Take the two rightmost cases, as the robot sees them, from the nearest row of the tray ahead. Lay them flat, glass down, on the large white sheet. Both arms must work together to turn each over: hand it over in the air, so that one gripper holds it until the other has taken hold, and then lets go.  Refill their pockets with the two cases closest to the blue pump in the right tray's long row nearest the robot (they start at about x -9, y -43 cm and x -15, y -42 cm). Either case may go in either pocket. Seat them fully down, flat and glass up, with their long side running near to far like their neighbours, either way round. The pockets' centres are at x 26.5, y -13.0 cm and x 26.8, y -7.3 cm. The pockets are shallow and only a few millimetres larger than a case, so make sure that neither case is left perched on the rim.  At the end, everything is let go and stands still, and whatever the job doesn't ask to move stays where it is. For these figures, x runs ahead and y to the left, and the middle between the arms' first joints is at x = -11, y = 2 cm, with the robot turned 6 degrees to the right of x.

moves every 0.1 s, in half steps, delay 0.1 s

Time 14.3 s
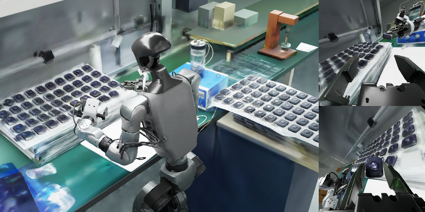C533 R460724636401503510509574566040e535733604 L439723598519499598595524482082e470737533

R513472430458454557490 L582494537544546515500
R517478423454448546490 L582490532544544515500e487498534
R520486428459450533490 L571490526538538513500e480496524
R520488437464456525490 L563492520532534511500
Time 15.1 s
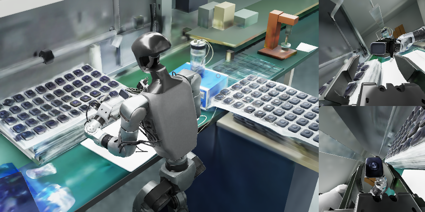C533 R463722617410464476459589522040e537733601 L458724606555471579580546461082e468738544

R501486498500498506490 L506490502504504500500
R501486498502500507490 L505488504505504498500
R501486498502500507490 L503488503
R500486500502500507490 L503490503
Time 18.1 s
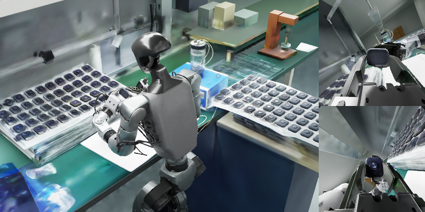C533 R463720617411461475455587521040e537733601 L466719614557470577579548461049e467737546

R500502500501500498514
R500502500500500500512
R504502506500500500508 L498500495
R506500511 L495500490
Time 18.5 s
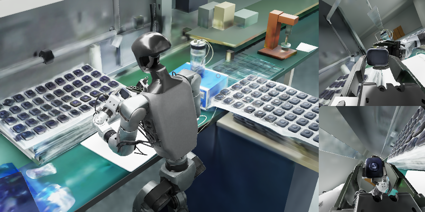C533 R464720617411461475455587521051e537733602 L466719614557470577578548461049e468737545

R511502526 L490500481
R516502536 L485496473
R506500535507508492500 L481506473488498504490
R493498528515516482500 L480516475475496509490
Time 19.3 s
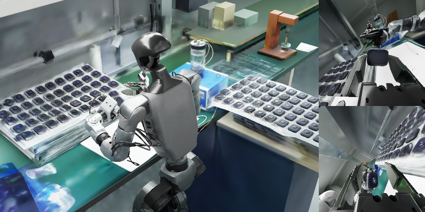C533 R461720626403485483479586546051e536732606 L462727606559504581572544446049e461734534

R472510545548540444500 L463560464426492529490
R475514546546538443500 L463562462426492529490
R478520545545538440500 L462566459426494529490
R479526543543538440500 L464568456426494531490
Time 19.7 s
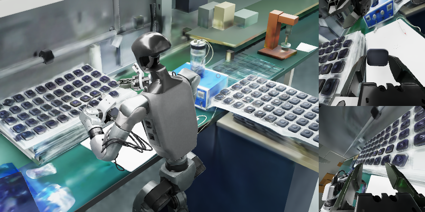C533 R455721634402521507520569570051e529730611 L456737600552549570566529431049e452728528

R480530546542540437500 L461574452426492531490e447448505
R481532544542538437500 L458580447426490531490e452448513
R482538547540538436500 L460582448434492526490
R485542550540540436500 L464582454442492522490
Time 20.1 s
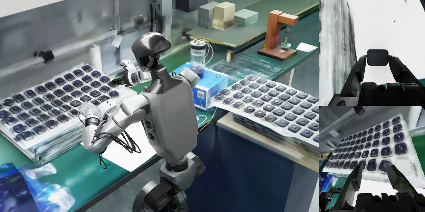C533 R451723640419547536554536576051e517726616 L451749593538583541563509423049e444720529

R489550543533532444500 L471578465459492516490
R495556535523526453500 L475570475474494511490
R503550525512518470500 L483548489489496506490e499498502
R503538514504510484500 L484532496498496506490e496496499
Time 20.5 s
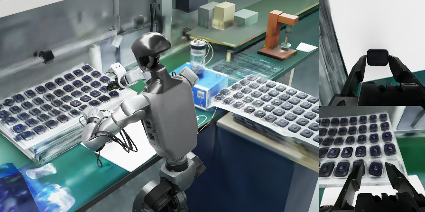C533 R448731645443560556572504570051e509722616 L448762588531593521564496423049e442719533

R503518510502504494500 L487514499
R500508506 L491504501
R501500509 L489498500
R501498509 L490496498
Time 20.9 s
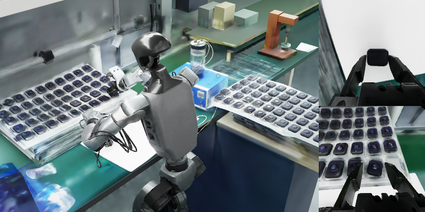C533 R448734646447563557573500568051e509722616 L448766587529593520564497423049e442719533

R503498510 L490496498
R503498508 L491496501
R502496507 L495496502
R500496504 L495498502
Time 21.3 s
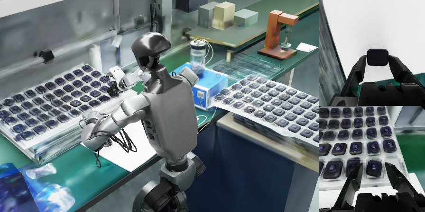C533 R449735646447563558574499568051e509722616 L447765587529593521565497424049e442718532

hold
hold
hold
hold
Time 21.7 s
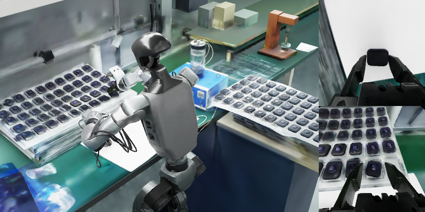C533 R449734647448562558574499567051e509722616 L447765587529594521565497424049e442718532

R502510501 L500502500
R503518503 L500504500
R502522501 L500506500
R501522498 L503508499
R499518497 L503508499
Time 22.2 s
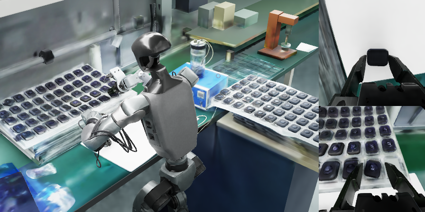C533 R449736647448562558574500567051e510723616 L446766587528593522565498424049e442718532

R500516500 L503508499
R501514498 L503508499
R501514498 L503508499
R501510498 L504508500
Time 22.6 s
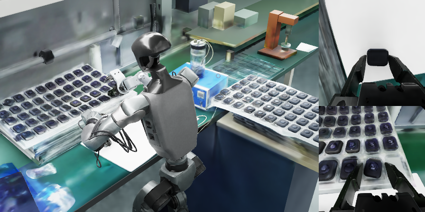C533 R449739647447562558574499567051e511723616 L446766587528593522565498424049e442718532

R501506498 L504506500
R503504499 L503506499
R503504499 L504506500
R501504498 L503506499
R501504498 L503508499
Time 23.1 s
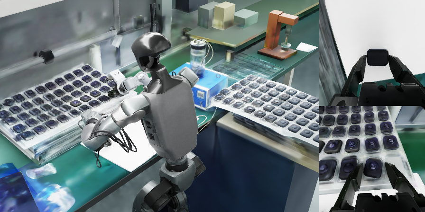C533 R449739647448562558574499567051e511724615 L446766587529593521565498424049e442718532

L504508500
L503506499
R501502498500500500477 L503506499498500499514
R501502498500500500477 L504508500498500499512
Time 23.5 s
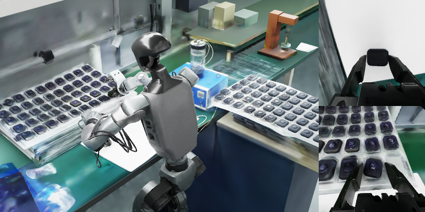C533 R449739647447562558574499567047e511724615 L446766588528593522565498424050e442718532

R501502498500500500486 L505506498498500499508
R500502500500500500486 L501502496
R500492500500500500486 L501492496
R502482501 L501482498
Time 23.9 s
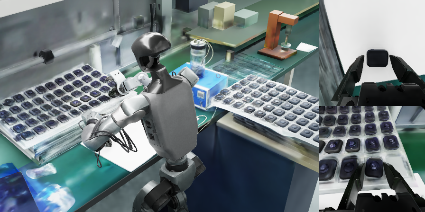C533 R449739647447562558574500567042e511724615 L447766588529593522565497424059e442719533

R501466498 L501468498
R496452499 L499456502
R497446492494496509490 L503448503508500497500
R500446489490492513490 L509446506514500492500
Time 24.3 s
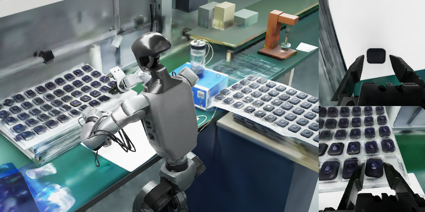C533 R449735647448562559574499567042e510723616 L446762587528594521565497424059e441717532

R503452471476480534490 L523448511534502479500
R504456457465470551490 L535450516553504469500e522502444
R506460446460464564490 L538448524568506464500e534510440
R506456446458464567490 L538444530573506467500
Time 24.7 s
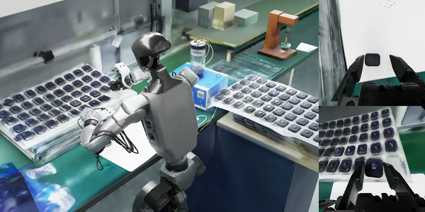C533 R451730643431559543565522573042e513724615 L451755587541583537565502424059e444717525

R506454446458464569490 L534444533576504465500
R507452449458464569490e568524480 L533446530576504465500
R510456448458464569490 L528446526573504467500
R512456449458466569490 L527446524573502468500
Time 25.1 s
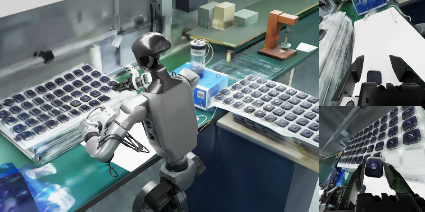C533 R453726634407535513533562571042e525730612 L458748591557550566566520428059e452723520

R516460453457468567490 L522440526572502470500
R522466455455468564490 L519436529572500470500
R530474456454466562490 L504424540568498475500
R537480456454466557490 L494414547567494477500
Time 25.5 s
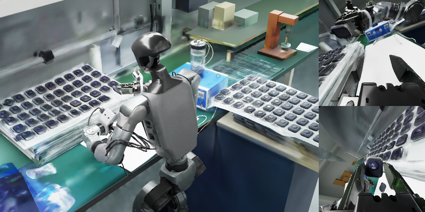C533 R456722625401498488492584553042e533733606 L462738597562507578571536440059e458731526

R537490461458470546490 L487420544554492483500
R535492466461474538490 L485432537544492487500
R526494478473482526490 L488454525529494492500
R518496486480488518490 L492468516519496495500
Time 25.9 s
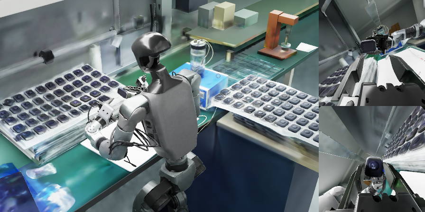C533 R462721618408468476462588528042e536733602 L460725605558476578577546456059e460735536

R510496491490494509490 L497484507510498495500
R506498496496498505490 L499490502
R503496499 L500494500
R502496501 L500494500
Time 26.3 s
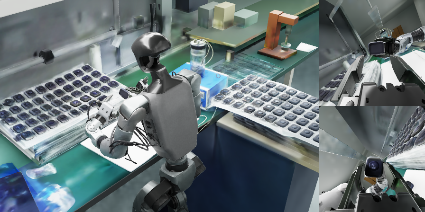C533 R463721617411463474457588522042e537733602 L460723607556471577579547460059e461735539

R502496501 L500496500
R502496501 L501496498
L503496499
hold
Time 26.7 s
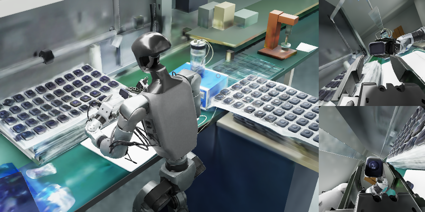C533 R463721617411462475457587522042e537733602 L459723607556470577579547461059e461735539

hold
hold
hold
hold
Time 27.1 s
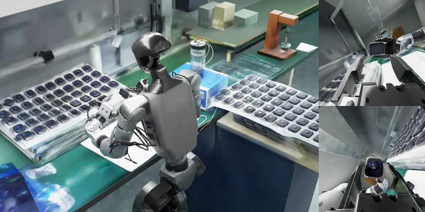C533 R464721617411462475456587522042e537733602 L459722607556470577579547461059e461735539

hold
L510496508496502494500
L517492517494502489500
L525490525493502484500
L531490530491500484500
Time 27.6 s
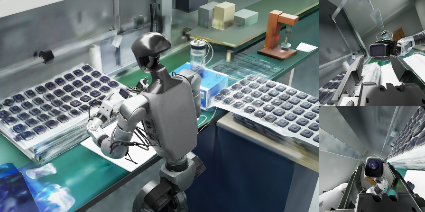C533 R464721617411461475456587521042e537733602 L461721608555468577581542460059e461735539

L527490530493500491500
L523492528
L517496522
L513496516
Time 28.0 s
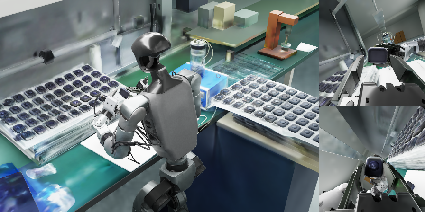C533 R464721617411461475456587521042e537733602 L465719613553466578584536459059e463736540

L507500509
L505500504
L504502501
hold
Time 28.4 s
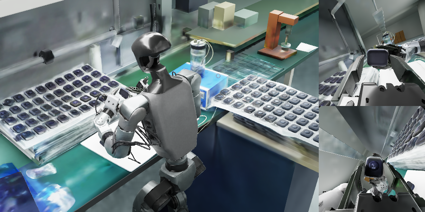C533 R464721617411461475456587521042e537733602 L466718614553467578584536459059e463736541

hold
hold
hold
hold
hold
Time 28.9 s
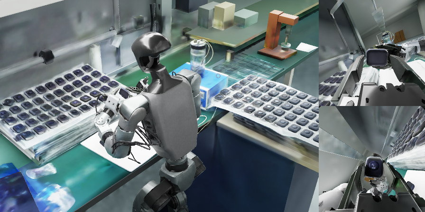C533 R464721617411461475456587521042e537733602 L466719614553468578583536458059e463736541

hold
L499500502500500500476
L499500502500500500476
L502500501500500500486
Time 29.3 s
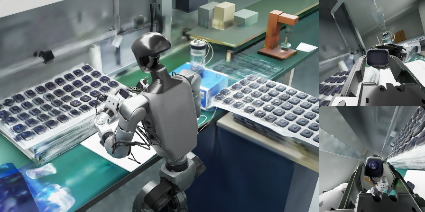C533 R464721617411461475456587521042e537733602 L466718615553467578584536459049e463736541

L502500501500502500487
L500500500500502500487
hold
hold
hold
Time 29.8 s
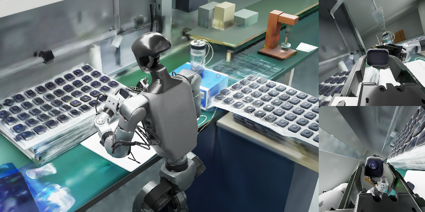C533 R464721617411461475456587522042e537733602 L466718615553468578583537459049e463736541

R498500499498500499514
R500500500498500499505
R502498505 L498498495
R506498513 L493498491
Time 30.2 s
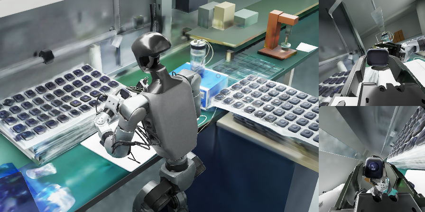C533 R464721617411462475456588521048e537733602 L467719614554468578583537457049e463736541

R511500526 L488498480
R516502536 L484496474
R533510543500514494500 L484506476489498506490
R546516546501526487500 L485516483475498514490
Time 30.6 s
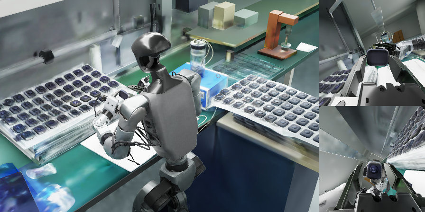C533 R466721621411462475457588521047e539732603 L465720611555470578582536456049e462735538

R581524562506548474500 L484536485454498525490
R605526578509564467500 L484550485440498532490
R629518583513572462500 L481558482432498536490
R635500583517574462500 L481560482430498535490
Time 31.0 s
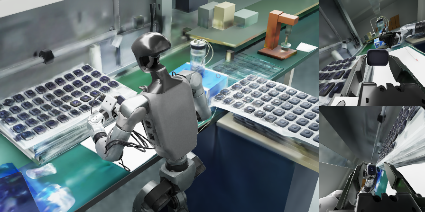C533 R481727630402479502481593531047e549731596 L463726608558501582577534445049e456731530

R642488575520572461500 L480562479430498537490
R646482572522572459500 L483564478428498536490
R652478568522572459500 L481570477428496536490e459466523
R654476567521572457500 L479574477425496537490e462470541
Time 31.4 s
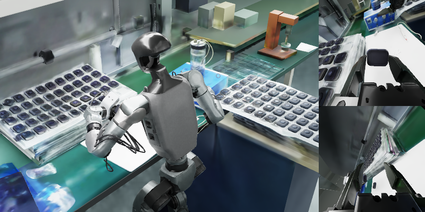C533 R505727642409502542520589540047e560724583 L461736605554547570569524431049e446722529

R658478562516572453500 L477580476425496537490
R659484554512574449500 L476584473427496538490
R658492545502578445500 L479590472435494535490
R658498536497580443500 L481590477441494530490
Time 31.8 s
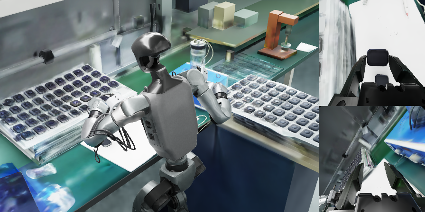C533 R531725651437520575559575529047e564718574 L460748603540581542564507424049e440718538

R648504524487578441500 L479582483459494523490
R642512515478580440500 L480572490476496516490
R630516504470578441500 L481552493489496511490
R623520494465578441500 L484532502499498508490
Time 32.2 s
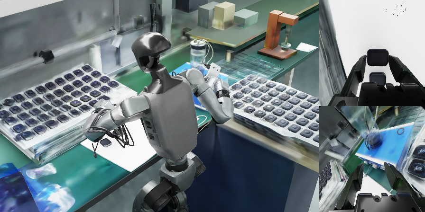C533 R553727655486542590586550489047e565716572 L459762599531593520564495423049e440718546

R614526489462576444500 L484512507502496505490
R608534482460574448500 L486504508505496504490
R595542482463562458500 L488498508505498504490
R587550481466554465500 L488498508505498504490
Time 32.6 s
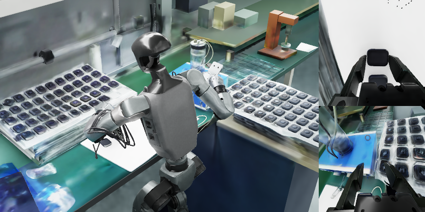C533 R568731654535558574583517448047e568717581 L459766599531593518564494423049e441719546

R562546486476534478500 L488498508505498504490
R540536490487520489500 L486498508505496504490
R528518494495510491500 L486498508505496504490
R523504496498508493500 L488498508505496504490
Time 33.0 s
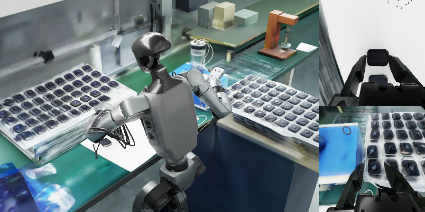C533 R574739652551563558575502434047e566719586 L459766599531593518564494423049e441719546

R523496496500506494500 L488498508504496506490
R520494497500506494500 L486498508504496506490
R520492497502506494500 L486498508505496504490
R521492495500506494500 L488498508505498504490
